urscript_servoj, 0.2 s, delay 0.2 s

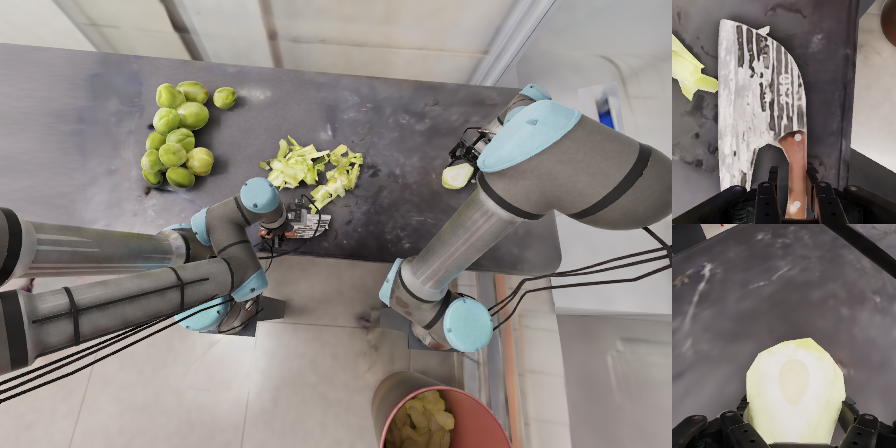R joints 60 -63 103 -102 -83 14, 482 -390 25, -34 34 -88, 71 71 0, 78. L joints 32 -109 155 -136 -90 -151, 235 178 28, 0 0 -100, -100 -5 0, 27. Camera 5 6 896, 30 1 -95, 7 -100 2
servoj([1.0491, -1.1029, 1.7899, -1.7769, -1.4477, 0.2389]) # right
rq_move(27) # right
servoj([0.5526, -1.9092, 2.7098, -2.3679, -1.5711, -2.6341]) # left
rq_move(176) # left

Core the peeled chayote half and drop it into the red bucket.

servoj([0.9665, -1.1383, 1.8409, -1.8223, -1.3692, 0.4096]) # right
rq_move(143) # right
servoj([0.5499, -1.9852, 2.6745, -2.2603, -1.5703, -2.6369]) # left
rq_move(255) # left
